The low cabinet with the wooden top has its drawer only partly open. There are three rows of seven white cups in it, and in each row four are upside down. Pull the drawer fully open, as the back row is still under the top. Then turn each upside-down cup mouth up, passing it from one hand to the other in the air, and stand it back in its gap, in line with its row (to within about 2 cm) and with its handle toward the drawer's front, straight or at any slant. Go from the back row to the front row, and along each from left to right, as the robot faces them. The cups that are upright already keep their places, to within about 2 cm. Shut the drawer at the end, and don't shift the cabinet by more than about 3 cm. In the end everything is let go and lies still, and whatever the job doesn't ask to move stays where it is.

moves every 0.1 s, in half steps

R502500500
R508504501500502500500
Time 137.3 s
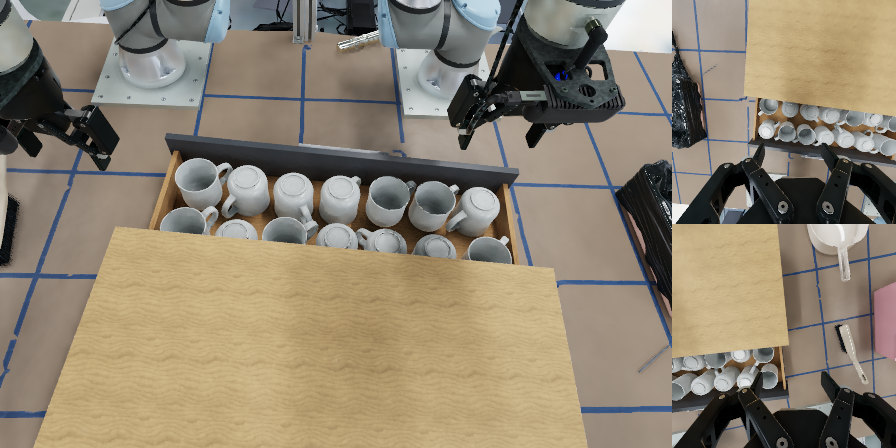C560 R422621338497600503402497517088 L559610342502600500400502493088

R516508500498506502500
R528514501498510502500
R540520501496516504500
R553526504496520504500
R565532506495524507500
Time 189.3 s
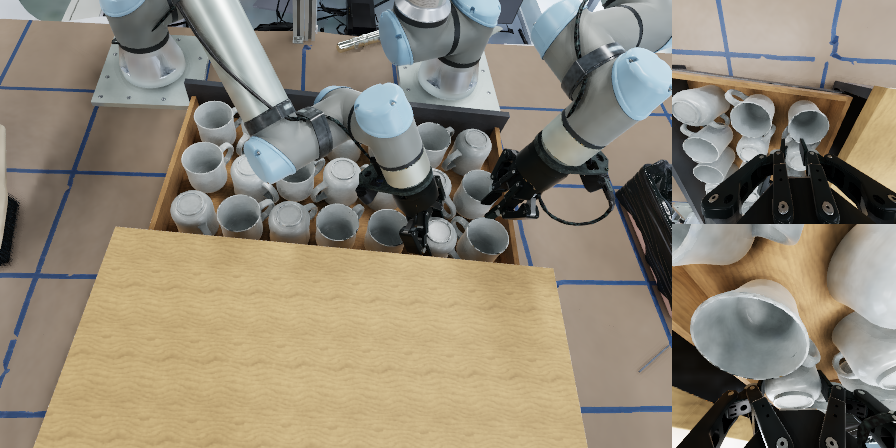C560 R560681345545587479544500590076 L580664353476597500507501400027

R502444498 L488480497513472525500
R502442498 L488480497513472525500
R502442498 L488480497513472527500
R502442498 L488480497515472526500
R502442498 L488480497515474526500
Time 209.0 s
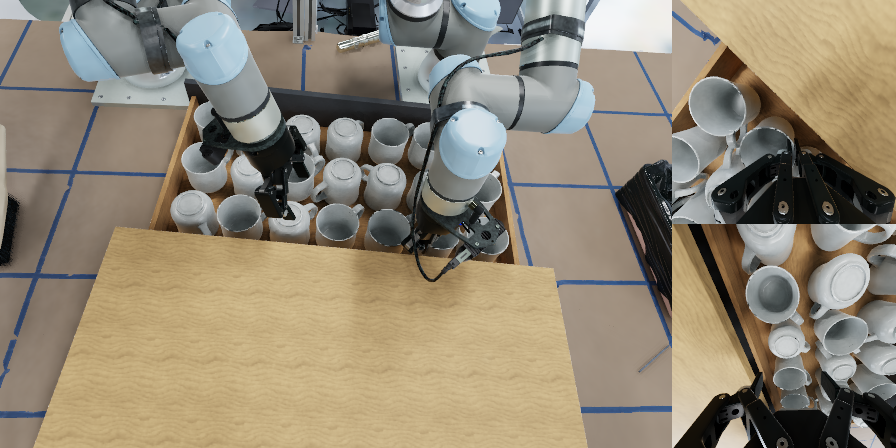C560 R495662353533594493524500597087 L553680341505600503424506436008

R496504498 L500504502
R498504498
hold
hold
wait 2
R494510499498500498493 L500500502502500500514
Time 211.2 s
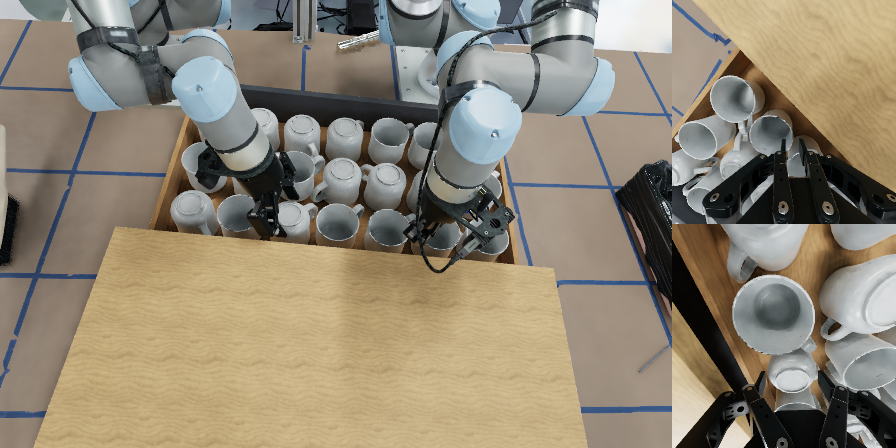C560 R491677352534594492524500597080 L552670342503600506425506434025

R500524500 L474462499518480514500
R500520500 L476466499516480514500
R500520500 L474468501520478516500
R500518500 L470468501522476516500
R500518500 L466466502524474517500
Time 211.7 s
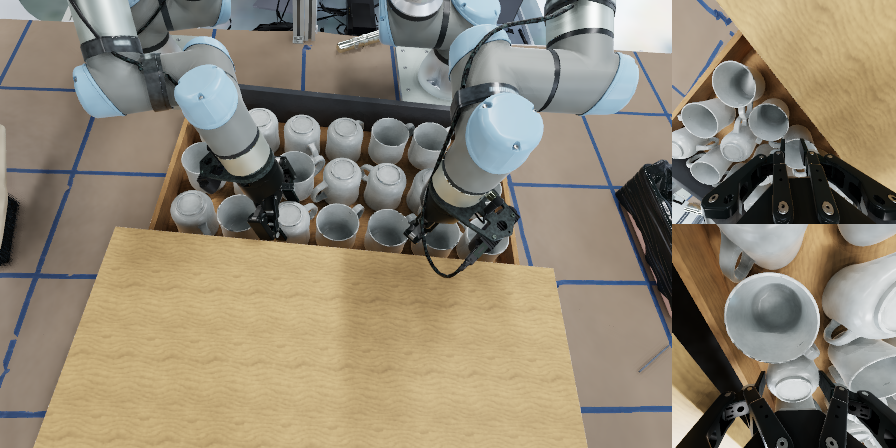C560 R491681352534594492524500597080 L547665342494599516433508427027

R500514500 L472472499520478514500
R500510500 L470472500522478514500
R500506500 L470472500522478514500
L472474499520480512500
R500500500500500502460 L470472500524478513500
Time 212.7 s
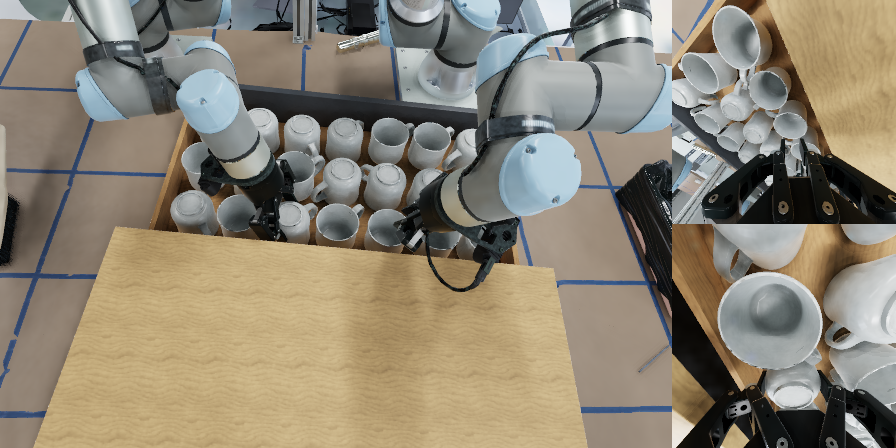C560 R491682352533594493524499597076 L539657343476590536449519416027

R502464498498500500460 L470472500525480509500
R502454498 L470470500525480509500
R502448498 L470472500525480509500
R502446498 L470472500527480509500
R500444498 L470472500527480509500
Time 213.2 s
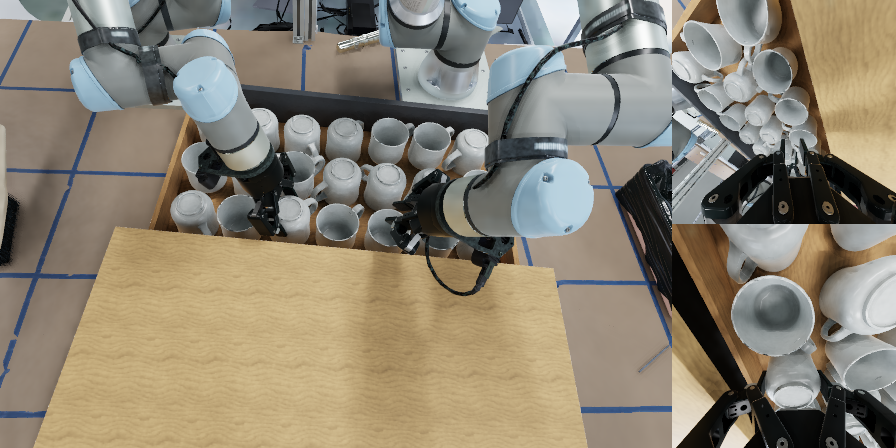C560 R491677352533594492524500597076 L534654343468584544456528415027

R500444498 L470470500527480509500
R500444498 L470470500527480509500
R502444498 L470470500527480509500
R502444498 L470472500529482509500
R502444500 L470472500529482507500
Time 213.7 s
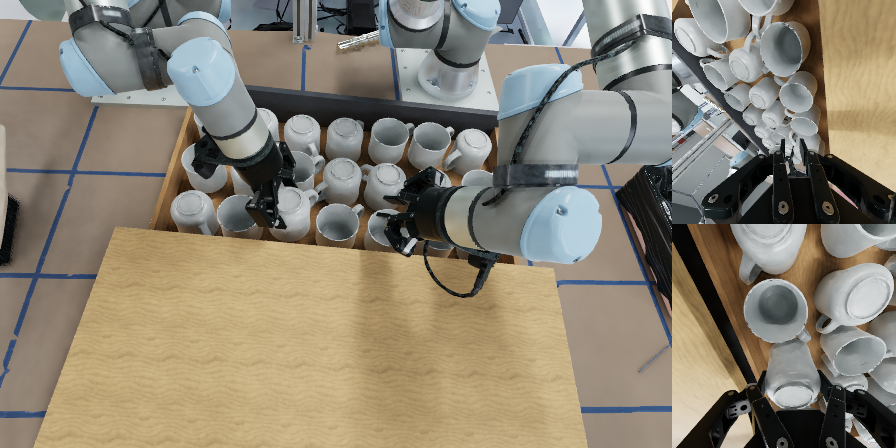C560 R491670352533594492524500597076 L530649343460576552463538415027

R502444500 L470472500529482507500
R500444500 L470472500529482507500
R500444500 L470470500529482507500
R500444500 L470470500529484507500
R500444500498502496490 L470470500531484506500
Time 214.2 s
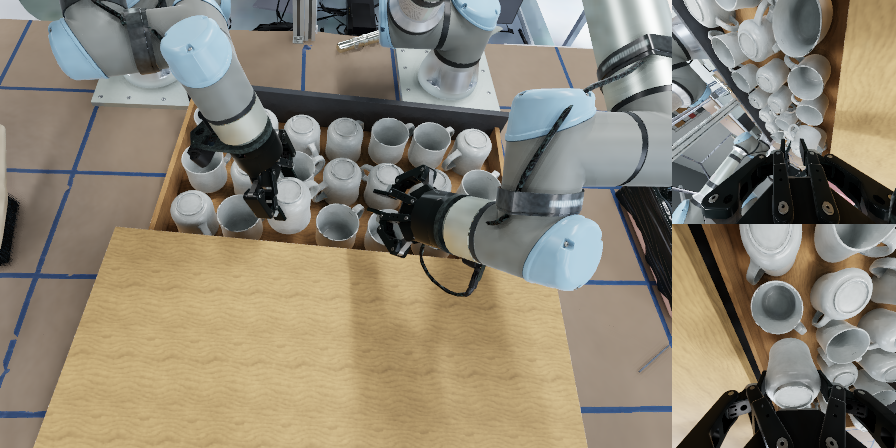C560 R491662352533594492524500597076 L525645344452564560469551420027

R500444500495504495490 L470472500531484504500
R498444502493506491490 L470472500531486504500
R498444502488508487490 L470472498531486504500
R496444504486510484490 L470472498531486504500
R496444504484512480490 L470470500533488504500
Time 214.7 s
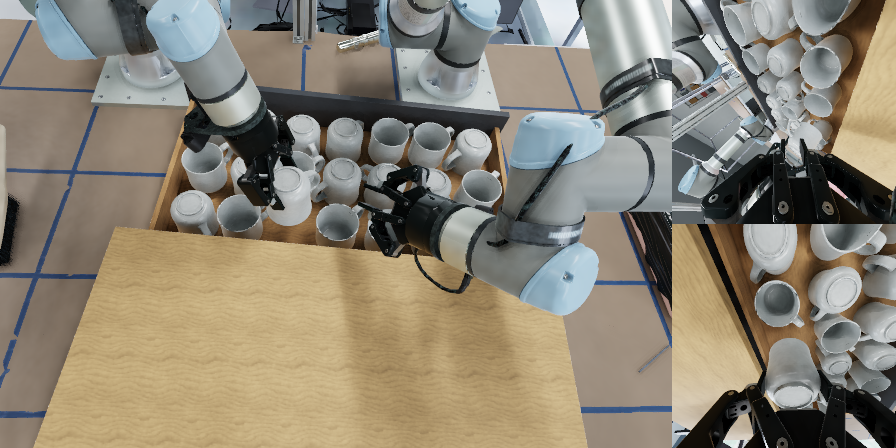C560 R490654352537592487527503596076 L521641344446553565474563427027

R497444506484514480490 L470472500533488504500
R497444506481514478490 L470470500533488504500
R495446507481514478490 L470472500533488504500
R495446507481514476490 L468470500533488504500
R495446507481512476490 L468472500533490504500
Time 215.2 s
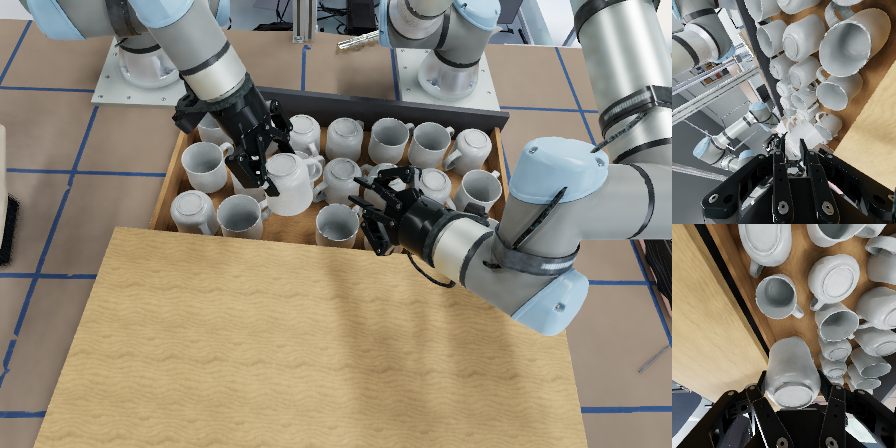C560 R490648353545586477533507594076 L517637344441541570476574437027

R495448507483512476490 L468472500533490504500
R497448506483512476490 L470472500532490502500
R497448506481514474490 L468470498537490504500
R497446506479514472490 L466468498541490503500
R497456506483512476490 L471472497532492502500
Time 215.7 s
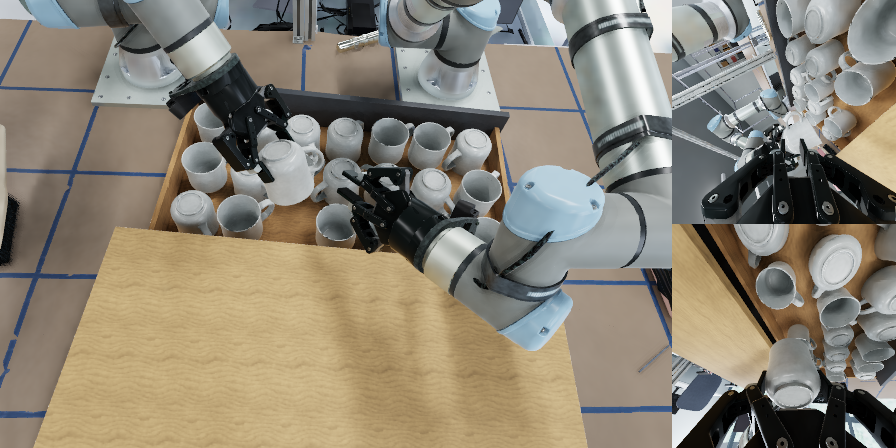C560 R489640354554576465541512590076 L511632344436525573478585452027

R497460506483512478490 L474476499532494502500
R496464504485510478490 L476478499530494502500
R496466504483512478490 L478480499530496502500
R498468504483512476490 L480480498532496502500
R498470504483512476490 L480480498532496502500
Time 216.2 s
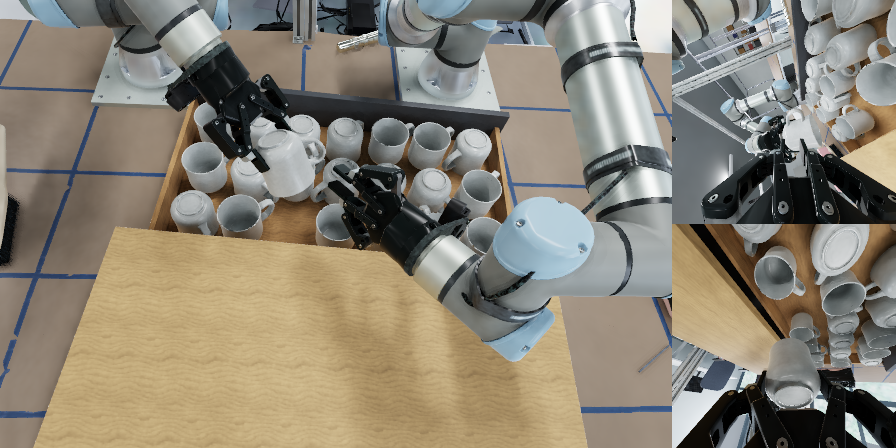C560 R489635355560567457548513587076 L508629344434513574478591465027

R498470504483510476490 L482482498532496502500
R498472504483510476490 L482482500534496502500
R498474504483510476490 L484484500534498502500
R498476502483510474490 L484486500534498502500
R498478502485510474490 L486486498535500504500
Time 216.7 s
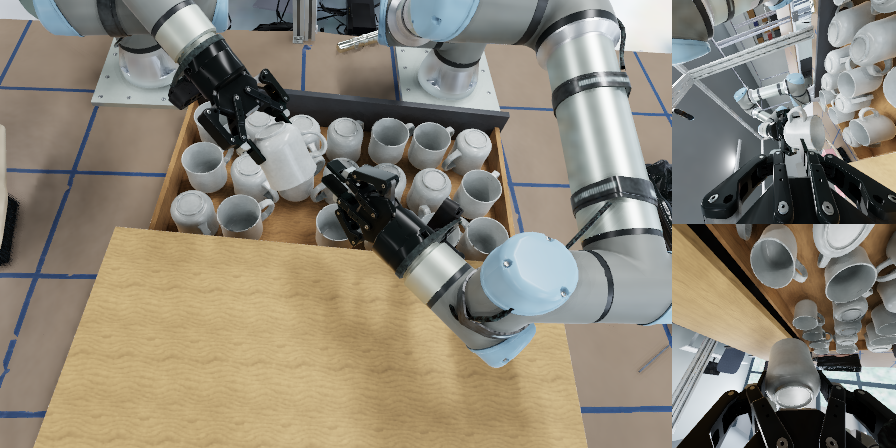C560 R489631355565554447555514582076 L506626344433497574477596483027

R498480502485510474490 L488488497535500504500
R498482502485510474490 L488488497535500504500
R498482502485510474490 L490488497532500502500
R498484502485508474490 L490490499532500502500
R498484502485508474490 L490490499532502502500
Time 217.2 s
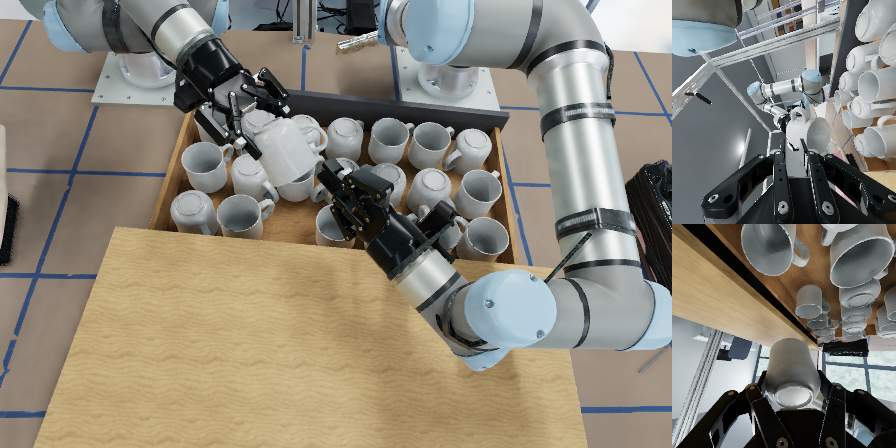C560 R488629355569540440561513578076 L504624344433483573476597501027

R500484502485508474490 L490490499534502502500
R500486504485508474490 L492492499532502502500
R500486504485508474490 L492492499529502503500
R498486504485508474490 L492492499521502504500
R498486502485508474490 L492494499514502502500
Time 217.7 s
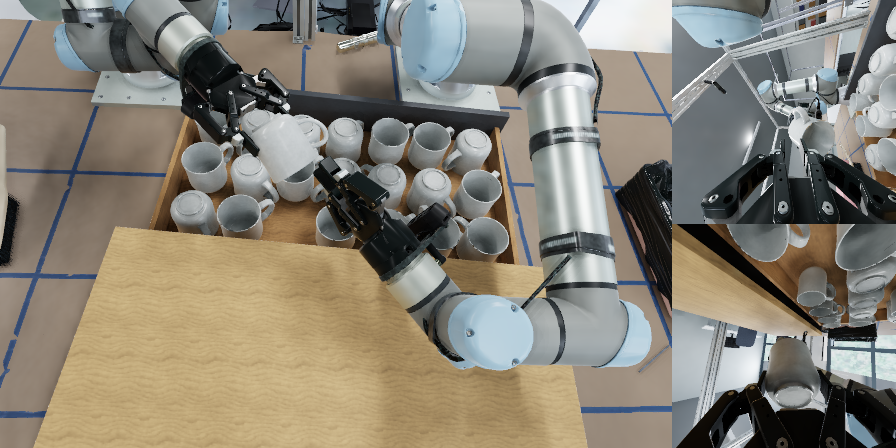C560 R488627355571527435565511575076 L503623344434472570475596515027

R498486502485508474490 L492494499508502501500
R498486502483508474490 L492494499
R498486502483508474490 L494494499
R498488502483506474490 L494494499
R500488502485506474490 L494494501
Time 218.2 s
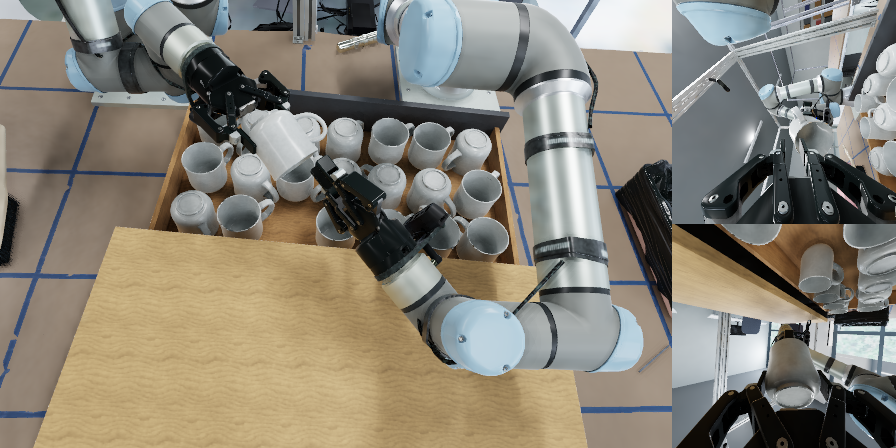C560 R488625355570510430570507571076 L502622344435469569475595519027

R500486502485506474490 L492494501
R500486502488504479490 L492494501
R500486502490504483490 L492494499
R500490502493502489490 L494496499
R500492500495502493490 L496496498
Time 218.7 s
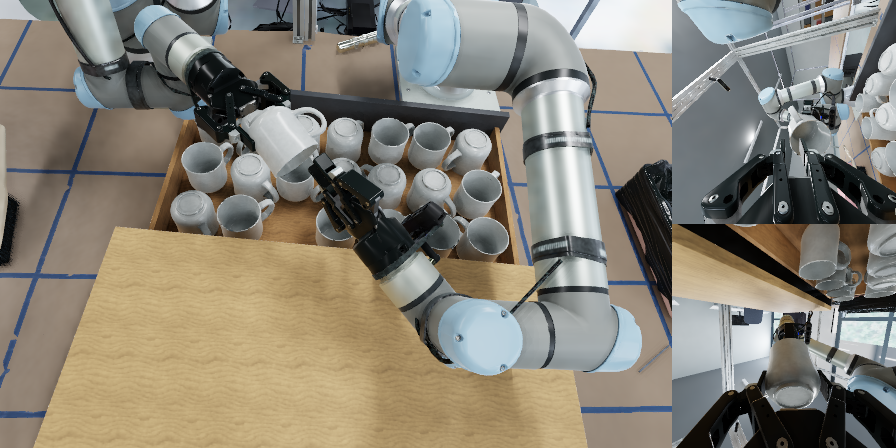C560 R488624356569499428572504569076 L501621344435469569475595519027

R500494500
hold
hold
hold
hold
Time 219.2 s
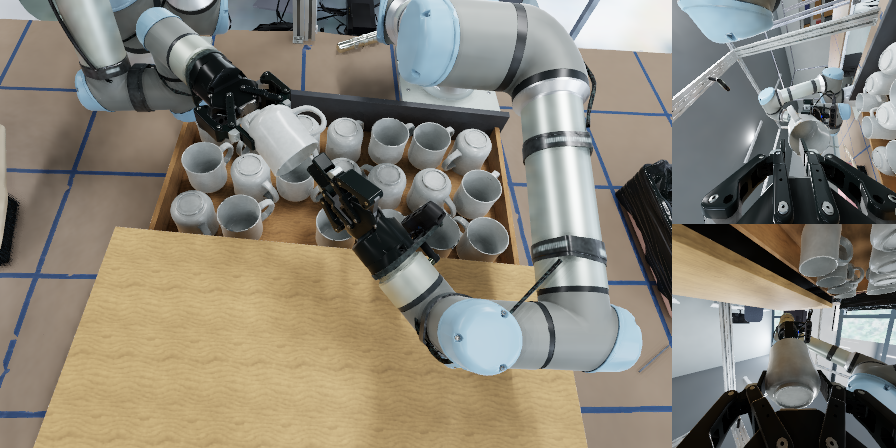C560 R488623356569497427573504569076 L501621344435469569475595519027

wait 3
L493496507
L484492514
L476488523
L473482527
L471482532
L470482534
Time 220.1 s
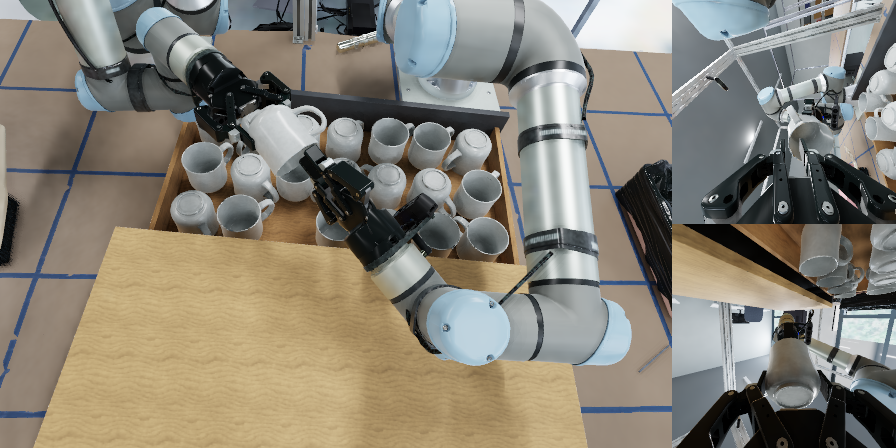C560 R488623356569497427573504569076 L497620347435469569475595519027

L470482534
L471484532
L477486527
L480488522
L488490516
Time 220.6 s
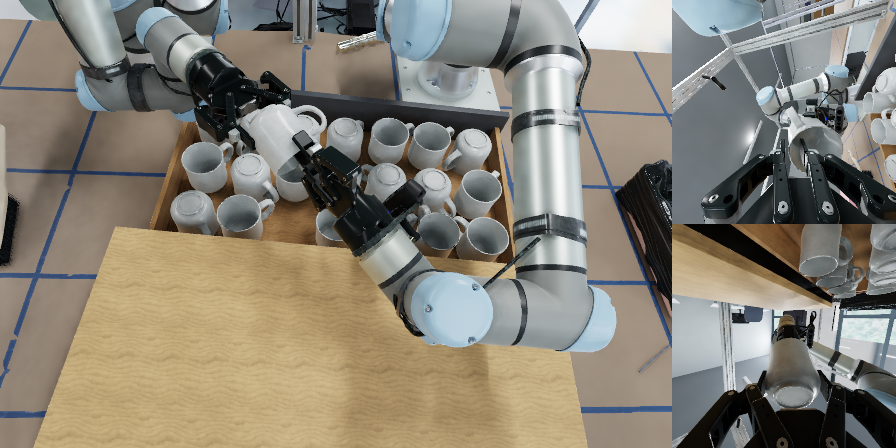C560 R488623356569497427573504569076 L493618351435469569475595519027

L491492511
L495494507498500500474
L496496504498500500474
L498496502498500500474
hold
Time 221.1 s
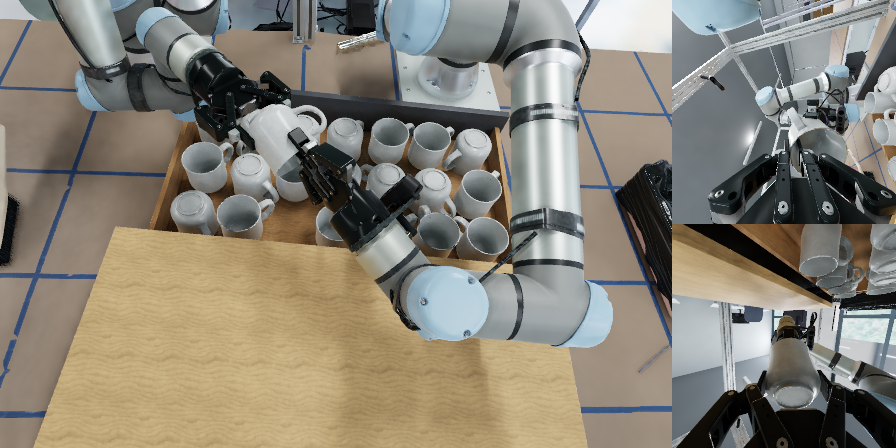C560 R488623356569497427573504569076 L492617352435469570475595519010

L502500500500500500486
L502500500500500500495
R500502500500500500514 L502500500500500500495
R500502500500498500512 L502500500500500500495
R491502509500500500512 L507508493
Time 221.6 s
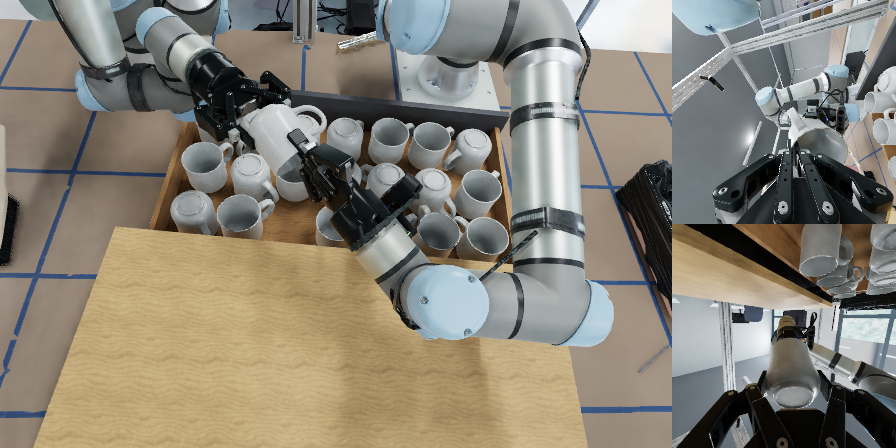C560 R488623356569497428572504569076 L492617352435469570475595518006

R484502516500500500512 L513514488
R477502525502500500510 L511526491
R471502530 L507536495500500498495
R470500534504500504500 L500544502489498493495
R468502534507500507500 L497548506480498488495
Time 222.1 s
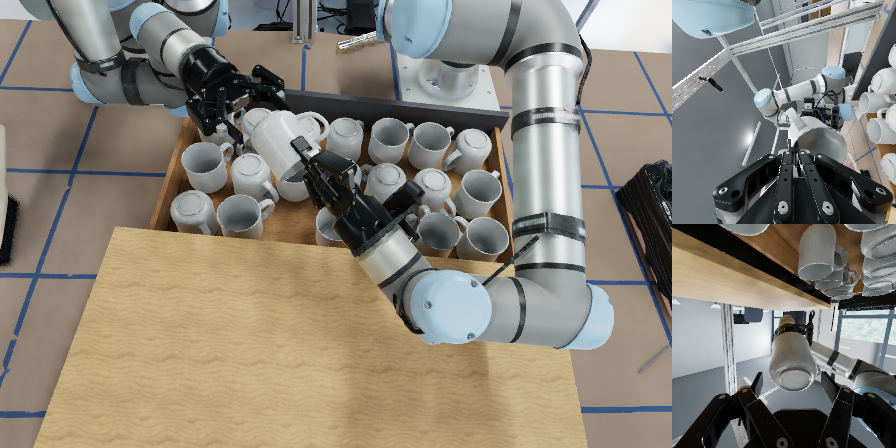C560 R484623359569498428572503569087 L494621352435471570475595517005

R466504532518500516500 L493550509468498482495
R463508528527500525500 L491548511457498475495
R459510525536500534500 L489550513448498472495
R456514523543500539500 L489550513444498468495
R456518519547500541500 L489550511442498469495
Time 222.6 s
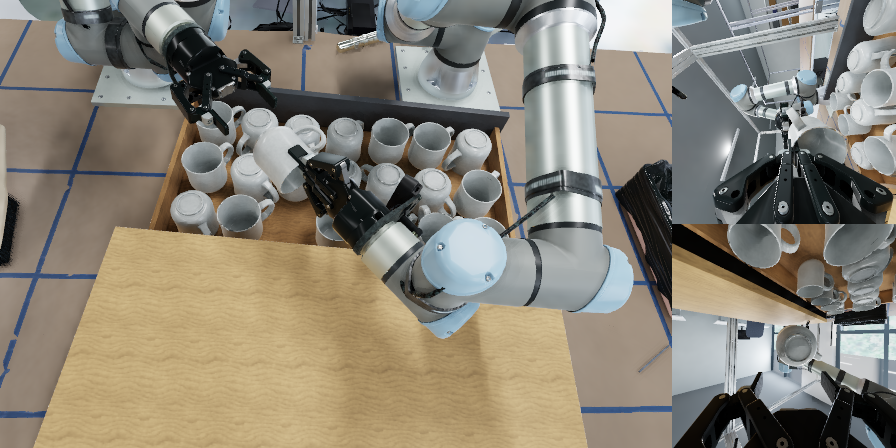C560 R479624362568517428572503569087 L492628354432495573488599495005

R454522517549500543500 L489550511442498467495
R453524514551500544500 L489550511442500467495
R451524510554500546500 L489550511442502467495
R451522510556500550500 L491548511440504467495
R451522510556500550500 L491548511440504467495
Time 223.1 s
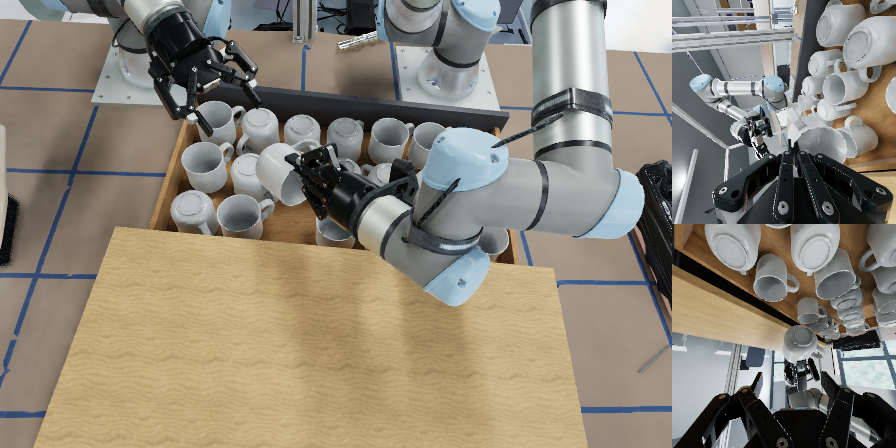C560 R472628363560547436572501569087 L491636356435530570504593465005

R453520512556500552500 L491544511440506467495
R455518513556500552500 L493542509442506467495
R459514513554500550500 L493540509442508467495
R461512511552500548500 L495536507441508465495
R465512508552500548500 L495534505443510464495
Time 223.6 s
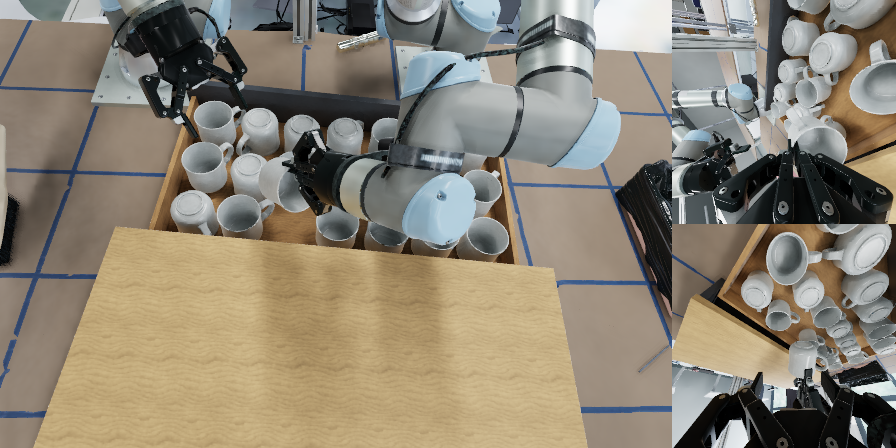C560 R466630364546575452573500569087 L490642357444558560516578440005

R466512506552500546500 L495532505443510464495
R468512506550502547500 L496528502443512464495
R470510505550502547500 L496526502443512462495
R472508505550502547500 L496524502445514462495
R474508505550502549500 L496522502445514462495
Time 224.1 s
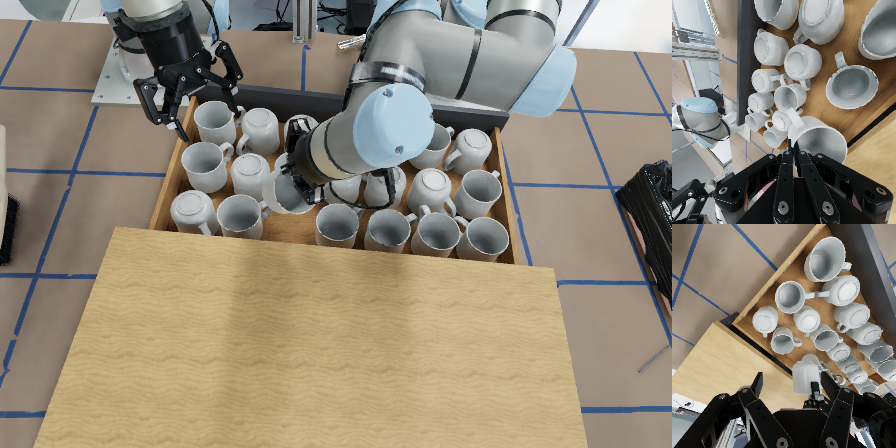C560 R461632364522595477574499568087 L490647358463584540525550417005

R476506505548502545500 L498520500447514460495
R478506505545502543500 L498518500447514460495
R482504504534500534500 L500516500447516460495
R484504502525500525500 L500516500447516460495
R486504502516500516500 L500514500453514461495
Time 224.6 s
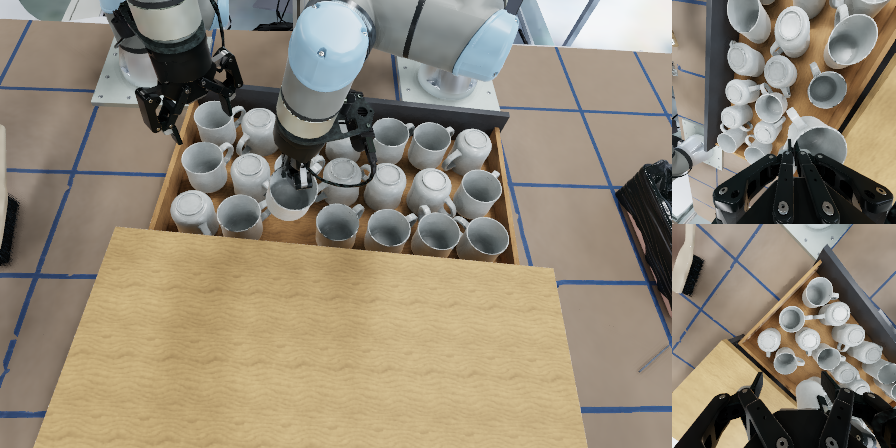C560 R458633365503600497574500567087 L490650359485597517525520405005

R486504500509500509500 L498512500458514465495
R488504499505500505500 L498510500469510473495
R488504499 L498510500478508480495
R490504499 L496508500486504487495
R490504499 L496510502491502493495
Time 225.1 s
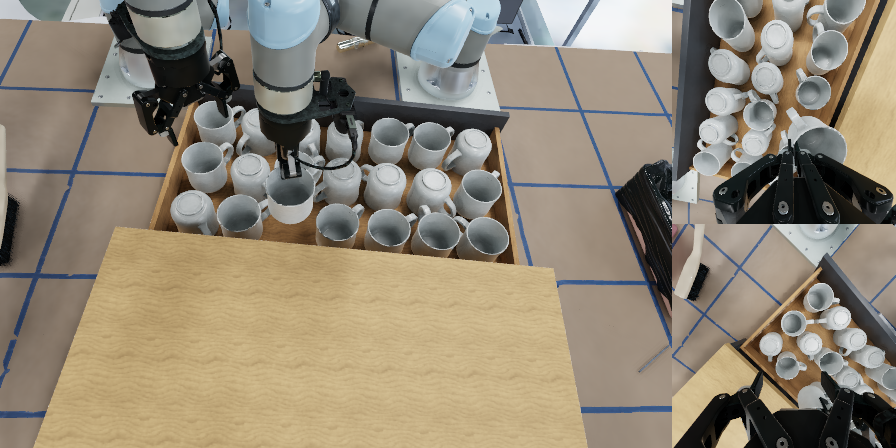C560 R456634365500600500574500567087 L490652359499600502522502402005

R490504499 L496508502
R490504501 L496510502
R490504501 L498510502
R490502501 L498508502
R492502501 L498508502
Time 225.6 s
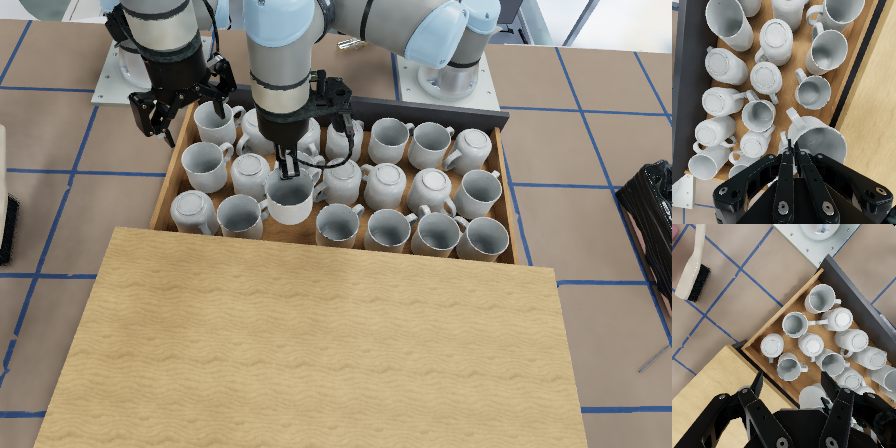C560 R455635365500600500574500567087 L489653359500600500522500402005

R494502501 L498508502
R494502501 L496508502
R494500501 L498506502
R494500501 L498506502
R492500501 L498508502
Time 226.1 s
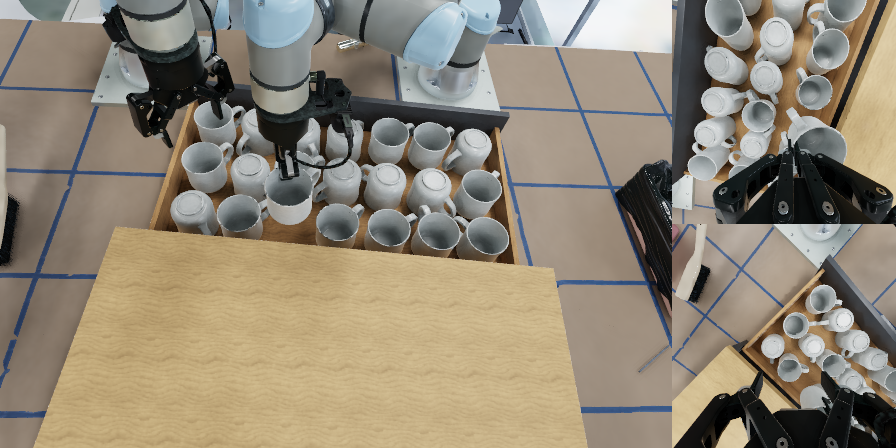C560 R454635364500600500574500567087 L489654359500600500522500402005

R494502501 L498508500
R494502501 L496508500
R494502499 L496508502
R494502499 L496508502
R494502499 L498510502
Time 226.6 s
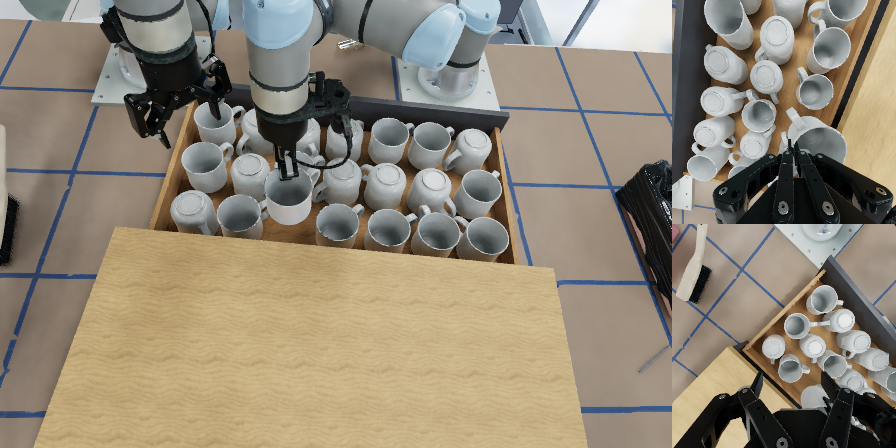C560 R453635364500600500574500567087 L489654360500600500522500402005

R492502501 L498510502
R494500501 L498508500
R496500500 L498508500
L498506500
L498504500
L498504500
hold
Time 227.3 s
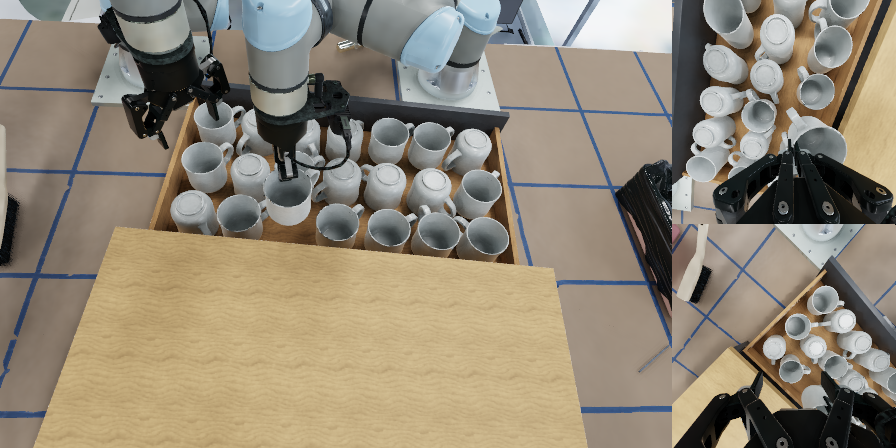C560 R452635364500600500574500567087 L489655360500600500522500402005

hold
hold
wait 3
R498512498 L500510500494502499495
R495522495 L500522502490504497495
R493534493 L500534502490504497495
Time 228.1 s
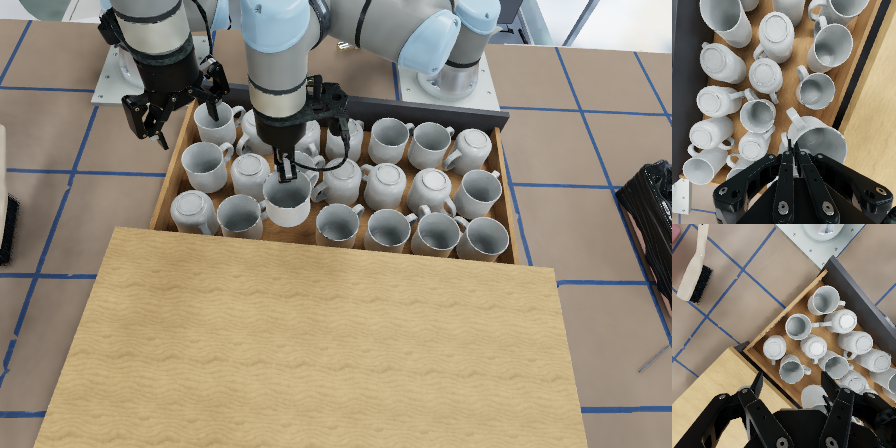C560 R452636364500600500574500567087 L489657360501600498521498402005

R491540491 L500540502492504497495
R489546489 L500542502494502499495
R489548489 L500546502
R489548489 L500546502
R489548489 L500544502
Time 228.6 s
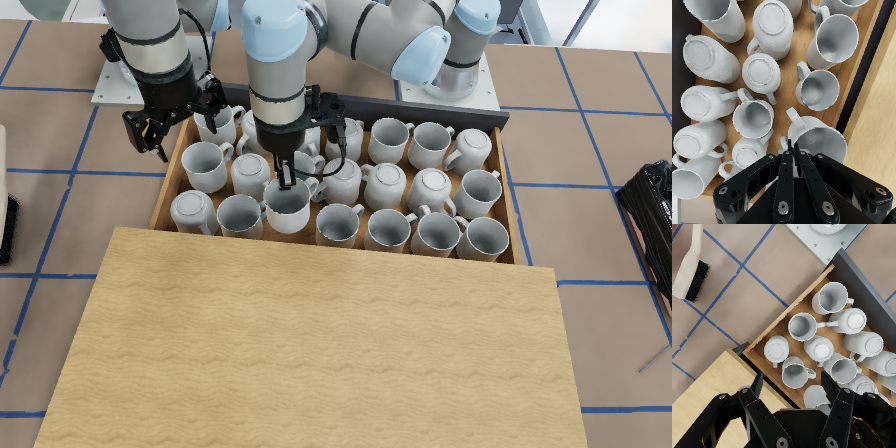C560 R450642363500600500574500567087 L488663360501600495520495402005

R489546489 L500540502
R491544491 L502538500
R491540491 L502534500
R493538491 L502532500
R493534493 L502530500
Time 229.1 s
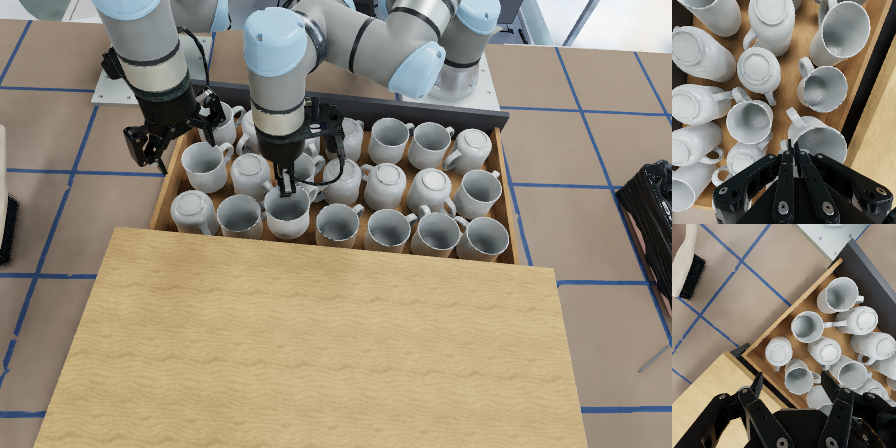C560 R449649361500600500574500567087 L488668360501600495520494402005

R493532493 L502528502
R493530493 L502526502
R493528493 L502524502
R493526495 L502522500
R495526495 L502520500
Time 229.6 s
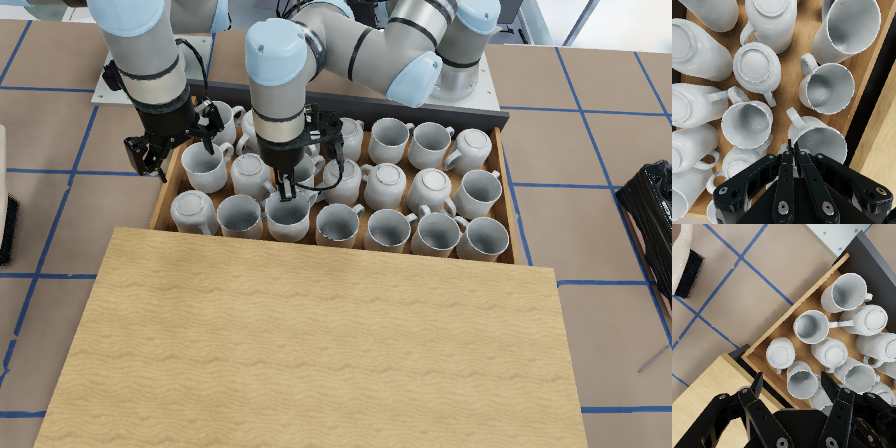C560 R448652360499600500574500567087 L488672360501600495520494402005

R495524495 L502518500
R495522495 L502518500
R496520496 L502516500
R496520496 L502516500
R498518496 L502514500
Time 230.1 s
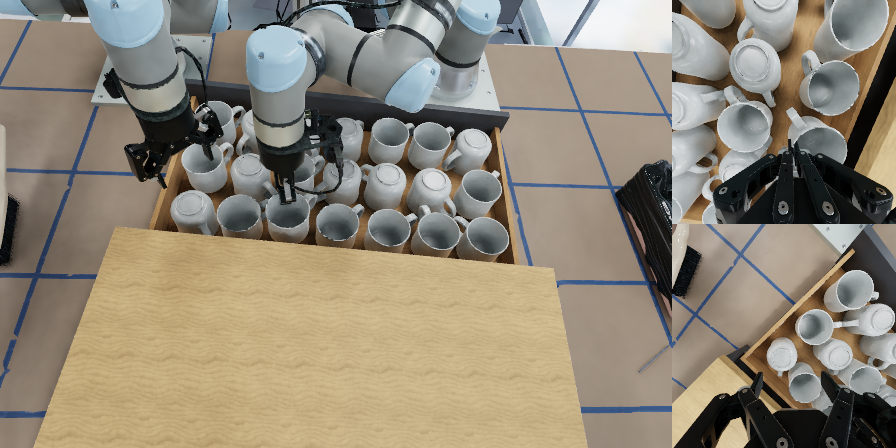C560 R447655360499600500574500567087 L488674360501600495520494402005

R498516496 L502514500
R498516496 L502512500
R498514496 L502512500
R498514498 L502510500
R498512498 L502510500
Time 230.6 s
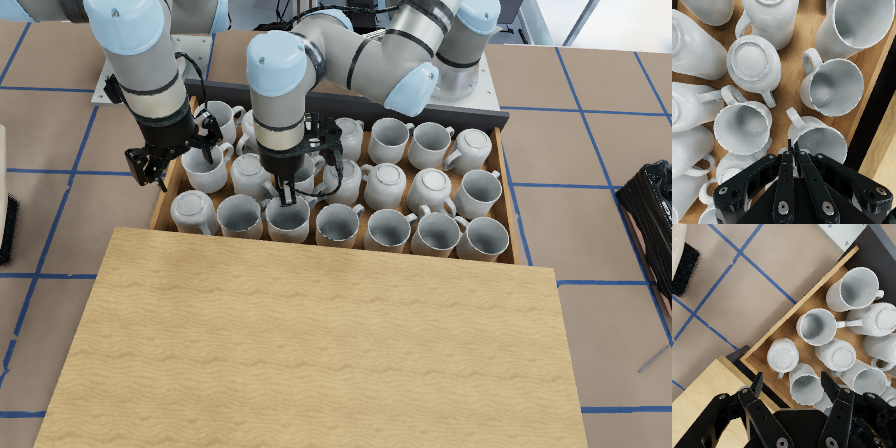C560 R447657359499600500574500567087 L488676360501600495520494402005

R498512498 L502510502
R498512498 L502510502
R498512498 L502510502
R498512498 L502510500
R498510498 L502508500
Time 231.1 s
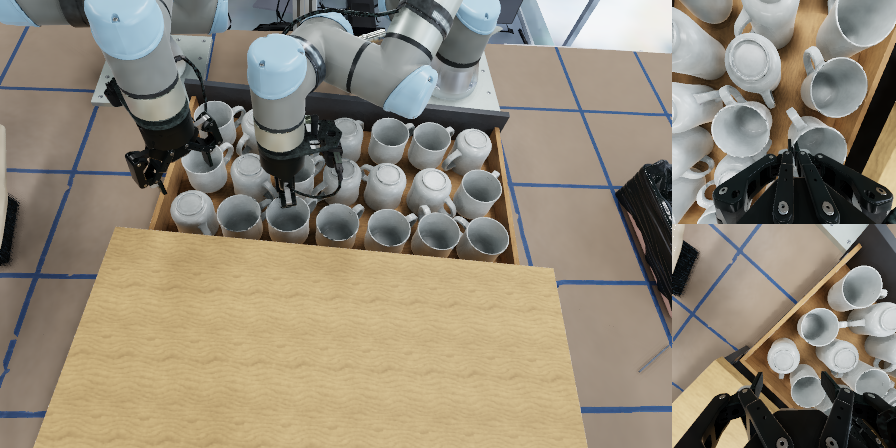C560 R447659359499600500574500567087 L488677360501600495520494402005

R498508498 L502508500
R498508498 L502508500
R498508498 L502508500
R498508498 L502508500
R500508498 L502508500
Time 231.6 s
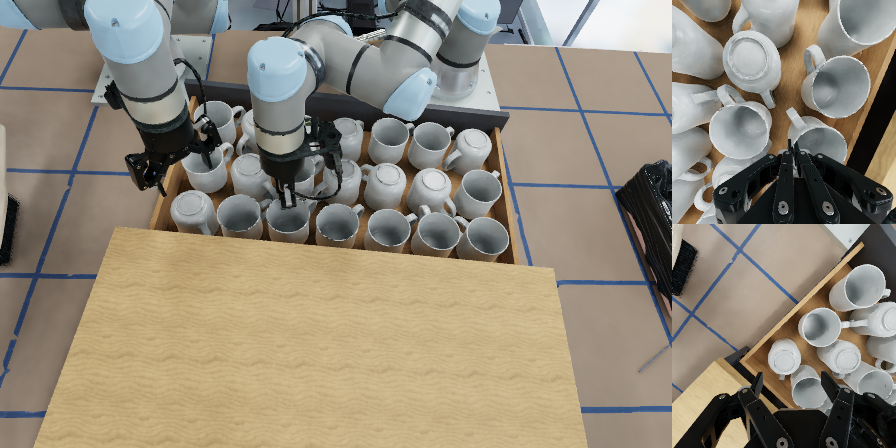C560 R446660359499600500574500567087 L488678360501600495520494402005

R500506500 L502506500
R500508500 L502506500
R500508500 L502508500
R500506498 L502506500
R500506498 L502506500
